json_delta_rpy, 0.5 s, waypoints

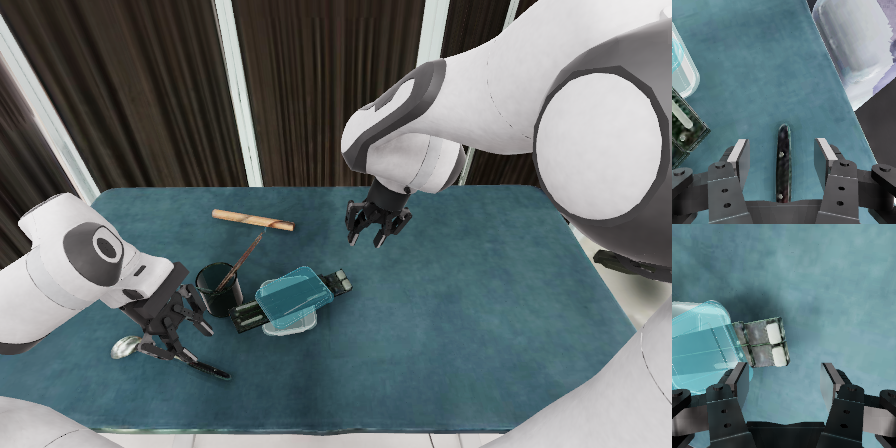R 474 -77 175, -6 32 -95, 19 -93 -32, 50. L 272 243 119, -15 -46 -88, -95 32 -1, 45. Camera -81 -11 752, 72 0 -69, -1 -100 -1

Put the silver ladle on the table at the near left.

{"left": {"position": {"x": -2.3, "y": 6.0, "z": 3.7}, "rotation": {"roll": 1.2, "pitch": 0.0, "yaw": 0.9}}}
